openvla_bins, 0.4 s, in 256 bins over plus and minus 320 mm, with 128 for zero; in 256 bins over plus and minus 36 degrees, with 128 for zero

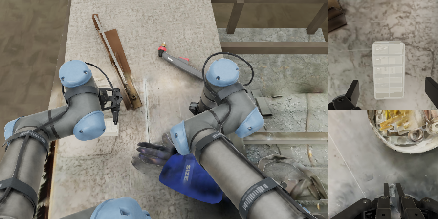R 144 38 930, -1 42 91, 94 30 -14, 11. L -224 41 929, 0 43 90, 5 90 -43, 87. Camera 944, 1 -43 -90

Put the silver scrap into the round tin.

147 112 135 128 140 154 1 128 128 128 128 128 128 254
